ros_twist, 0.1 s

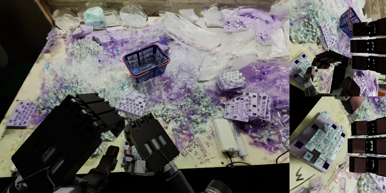R 313 53 99, 7 99 -15, 90 -13 -41, 21, tips -21 92 161, -35 118 147, -40 132 118, -38 150 92. L 301 69 276, -8 -97 -21, -99 9 -4, 32, tips -20 -99 156, -33 -130 148, -40 -149 123, -38 -168 97. Camera 215 1 619, 53 -3 -85, -3 -100 2

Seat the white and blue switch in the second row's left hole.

right_twist: {linear: {x: -0.041, y: 0.025, z: 0.047}, angular: {x: 0.41, y: 0.39, z: -0.01}}
right_gripper: {position: 0.020}
right_thumb: {thumb_x: 0.000, thumb_y: 0.000, thumb_z: 0.000}
right_index: {index_x: 0.000, index_y: 0.000, index_z: 0.000}
right_middle: {middle_x: 0.000, middle_y: 0.000, middle_z: 0.000}
right_ring: {ring_x: 0.000, ring_y: 0.000, ring_z: 0.000}
left_twist: {linear: {x: 0.000, y: 0.000, z: 0.000}, angular: {x: 0.00, y: 0.00, z: 0.00}}
left_gripper: {position: 0.031}
left_thumb: {thumb_x: 0.000, thumb_y: 0.000, thumb_z: 0.000}
left_index: {index_x: 0.000, index_y: 0.000, index_z: 0.000}
left_middle: {middle_x: 0.000, middle_y: 0.000, middle_z: 0.000}
left_ring: {ring_x: 0.000, ring_y: 0.000, ring_z: 0.000}
